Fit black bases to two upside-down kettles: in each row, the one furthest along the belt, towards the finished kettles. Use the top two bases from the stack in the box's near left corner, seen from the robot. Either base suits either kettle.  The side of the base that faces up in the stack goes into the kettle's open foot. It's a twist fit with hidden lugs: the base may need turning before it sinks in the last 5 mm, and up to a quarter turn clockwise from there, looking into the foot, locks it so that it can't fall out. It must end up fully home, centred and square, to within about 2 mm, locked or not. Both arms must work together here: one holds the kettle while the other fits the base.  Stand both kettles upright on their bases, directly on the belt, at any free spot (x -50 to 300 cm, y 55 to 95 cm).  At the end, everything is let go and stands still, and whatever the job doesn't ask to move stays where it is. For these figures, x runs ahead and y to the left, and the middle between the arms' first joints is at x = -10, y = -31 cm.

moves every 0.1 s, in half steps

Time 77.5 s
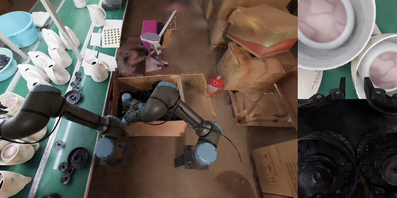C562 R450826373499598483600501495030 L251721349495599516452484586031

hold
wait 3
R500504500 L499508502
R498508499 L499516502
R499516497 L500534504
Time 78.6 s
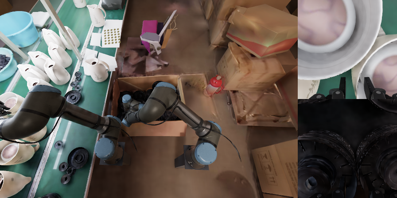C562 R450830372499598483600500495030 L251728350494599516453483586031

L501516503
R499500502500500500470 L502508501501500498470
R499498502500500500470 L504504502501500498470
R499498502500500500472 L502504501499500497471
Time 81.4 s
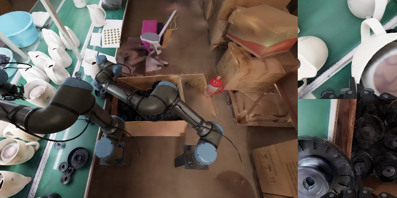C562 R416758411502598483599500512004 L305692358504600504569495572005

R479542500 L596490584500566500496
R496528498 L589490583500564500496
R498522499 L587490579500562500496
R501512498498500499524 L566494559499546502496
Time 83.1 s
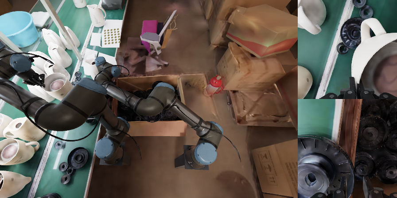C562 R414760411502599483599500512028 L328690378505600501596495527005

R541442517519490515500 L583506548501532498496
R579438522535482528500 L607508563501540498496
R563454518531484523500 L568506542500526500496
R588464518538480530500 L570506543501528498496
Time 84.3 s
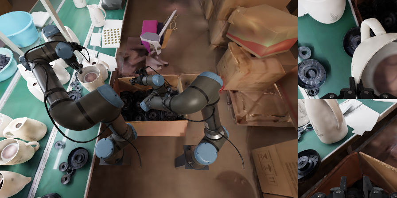C562 R463736424429552547565522573028 L381694409508600496591492459005

R574468531564466546500 L616516554501530498496
R574468531564466546500 L618518546500524500496
R559472530557470542500 L623522537498516499496
R544476528551474537500 L624522535498512499496
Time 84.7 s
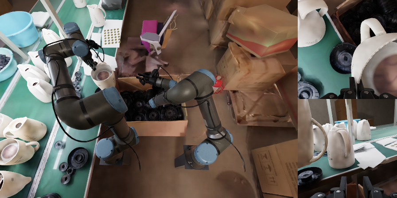C562 R474729429411512544544507589028 L403697417507600496584492446005

R503486529531484523500 L623524533500510500496
R475496530517492511500 L625524534500510500496
R461500522 L620524531500512500496
R469504515 L615522531498510499496
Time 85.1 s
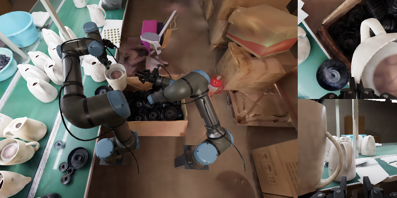C562 R471728434408500539539500592028 L425701422507600495580492440005

R485504506 L587516524500508500496
R493504501 L560510519
L525506509
L511504506
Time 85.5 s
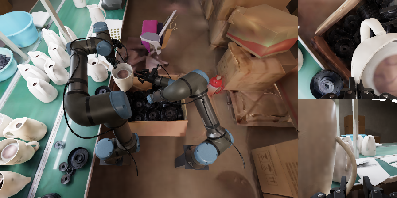C562 R470728434408500539539500592028 L435702425506600495578492438005

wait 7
R493502505
R484502509
R463500518499498502500
R451498523
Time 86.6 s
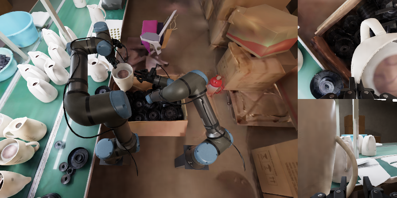C562 R466728436408500539539500592028 L435702425506600495578492438005

R445498525
R452500522
R465500515
R476500510
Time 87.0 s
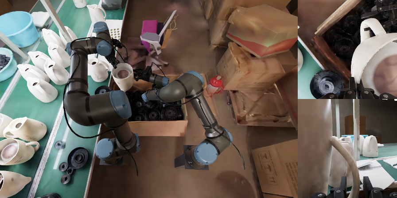C562 R458728439408500539539500592028 L435702425506600495578492438005

R488500505502500501472
R494500503502500501472
R497498501502500501475
R500498500500500500486
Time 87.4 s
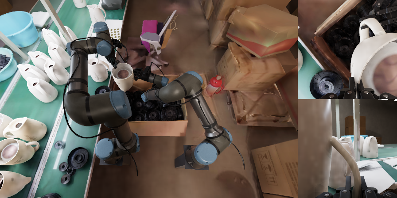C562 R457728440408499539539500592015 L435702425507600495578492438005

R500498500500500500486
R500498500500500500486
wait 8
L500500500500502500526
L500500500500502500526
L500500500501502498526
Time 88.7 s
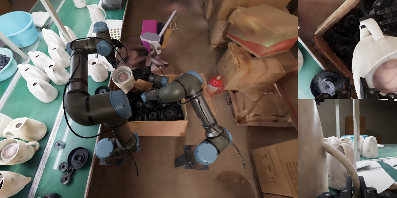C562 R457728440408499539539500592013 L435702425506600495578492438024

R500500500500500500488 L501500498499500497513
R500500500500500500486
R500500500500500500486
R500500500500500500486
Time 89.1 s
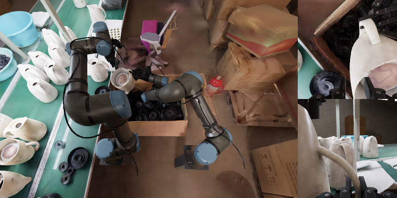C562 R457728440408499539539500592014 L435702425507600495578491438031

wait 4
L499490502
L497480501
L495456502499492502500
L494440499501486503500
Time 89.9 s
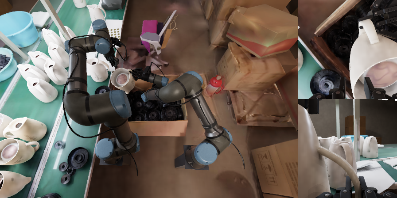C562 R457728440408499539539500592014 L435698425507600494579491440031

R499496497509500496490 L491432495500456504526
R498492495518502492490 L491442488500434504526
R495484488543504480490 L489448483500408504525
R491478484561508472490 L490452481501402507513
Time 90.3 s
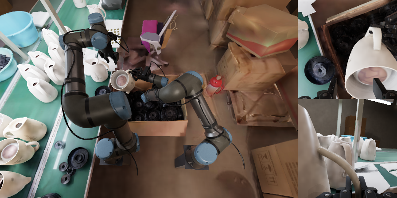C562 R457726439408500540540482590014 L433688423506600497597493477056

R489470478577508462490 L490454481501394507500
R489468478580508462490 L490454481501394507500
R492468477581508460490 L489456478499396506500
R489470478581508460490 L489454478499396506500
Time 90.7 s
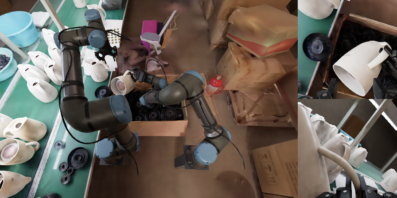C562 R455721435411501545533433567014 L431681420503600499591497542057

R490468476581508460490 L495462484500396509500
R490466476580506457490 L503466490501394510500
R490468476580506457490 L524484506500396513500
R490468476579506454490 L539496517499396515500
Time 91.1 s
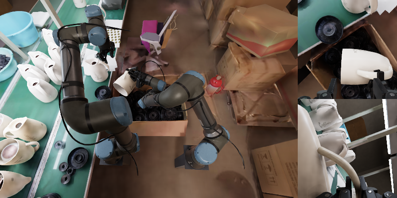C562 R453715431413500549513404523014 L433676419497600499546502589057

R489470478578508456490 L554510527496398516500
R490468476578508453490 L555514528496396516500
R491472479578506453490 L556514531498396517500
R493472480579506452490 L556516531497396519500
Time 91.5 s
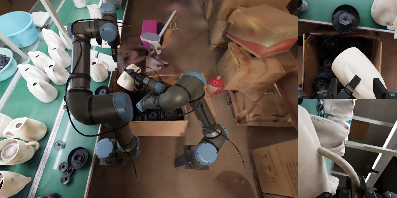C562 R451710427415501553484404475014 L443679424489599492482506598057

R494480485579504452490 L556516531498398517500
R495484488576504452490 L558516531496398516500
R497492494573502453487 L556522531497414514500
R497496496570500454489 L556528531498432512500
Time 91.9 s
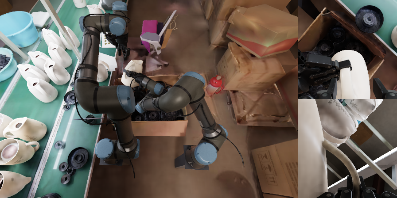C562 R451708425416500555458435437011 L453682430487598483430503571057

R500498500553500465490 L553540529499464506500
R500500500537500477490 L551546528501482503500
R501500503516500491490 L538540523
R500500500507500495490 L526528514
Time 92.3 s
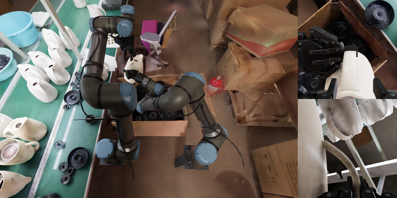C562 R451707425416500555451456425011 L461689434487597481422502562057

L512512507
L505504503
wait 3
L502508496498502504500
L503518495497504505500
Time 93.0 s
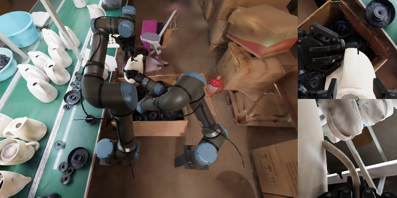C562 R451707425416500555451456425011 L462691435486597481422501563057

L501538489494504511500
L500550487496504512500
L498554487497504510500
L495548488497502505500
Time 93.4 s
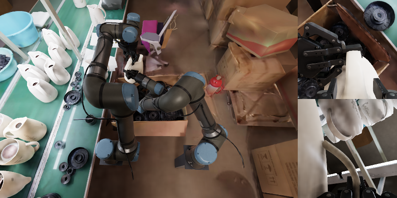C562 R451707425416500555451456425011 L462700433480596479424499565057

L495528493
L497518494
L496506498502500501460
L496500498502500501460
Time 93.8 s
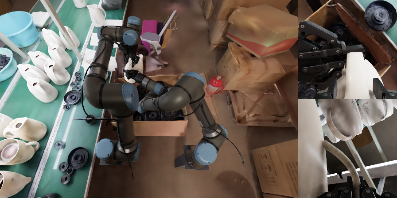C562 R451707425416500555451456425011 L461703432480595478424499565048

L498496499502500501460
L498496499500500500461
L501496498500500500465
L501496498500500500465
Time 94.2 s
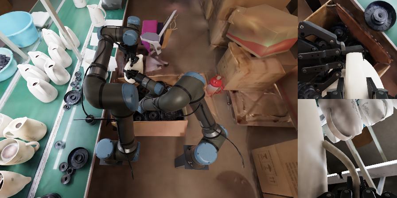C562 R451707425416500555451456425011 L461703432479595478424498565036

L501498498500500500465
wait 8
R499502502500500500518
R499502502500500500518
R499502502500500500518
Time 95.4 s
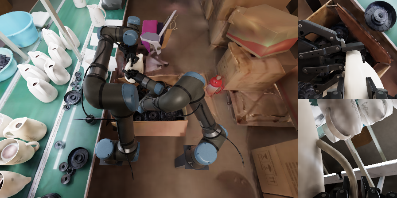C562 R451707425416500554451456425025 L461703432479595478424499565035

R501504503500500500507
R501506503
R501506503
R502504501
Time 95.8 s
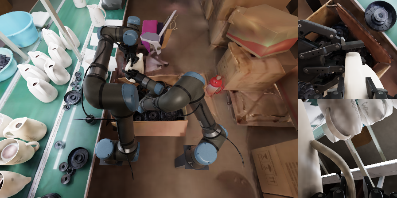C562 R451707425416500554451456424028 L461703432479595478424498565035

hold
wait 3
R509502496
R516502491
R536500476
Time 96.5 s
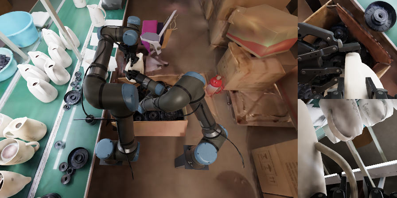C562 R453708424416501555451456425028 L461703432479595478424498565035

R550496466497500501500
R551508460476502507512 L492500498
R542520464454506514512 L482498495501498498490
R521540473421510523511 L460498485504496497490
